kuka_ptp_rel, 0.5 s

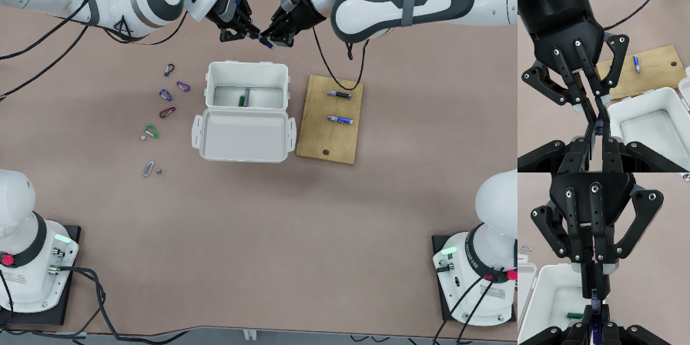R joints -22 49 68 -113 -12 160 -53, 506 -10 217, 0 70 -71, 100 0 0, 13. L joints 4 27 -49 -114 -31 157 100, 506 21 234, 3 -67 -75, -94 23 -25, 12. Camera -271 -11 1123, 41 1 -91, 3 -100 1

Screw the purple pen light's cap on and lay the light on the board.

R: PTP_REL {A1 -0.02, A2 0.02, A3 -0.07, A4 0.01, A5 -0.03, A6 -0.04, A7 0.01}
R: GRIP(0.3)
L: PTP_REL {A1 1.43, A2 -1.51, A3 -0.79, A4 -0.68, A5 -0.97, A6 -1.00, A7 0.44}
L: GRIP(31.7)
